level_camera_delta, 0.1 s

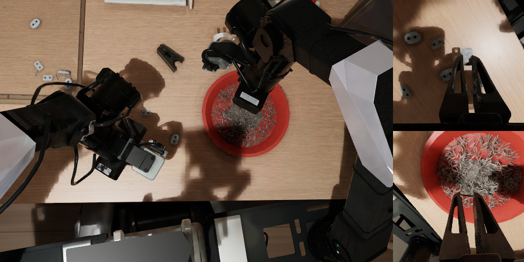R 148 761 144, -14 96 -25, 44 28 85, 11. L -39 795 34, 46 84 -28, -50 -1 -86, 8. Camera 850, 8 99 11, 100 -8 0

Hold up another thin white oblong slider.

R478493495491512505496 L501489510500481498495
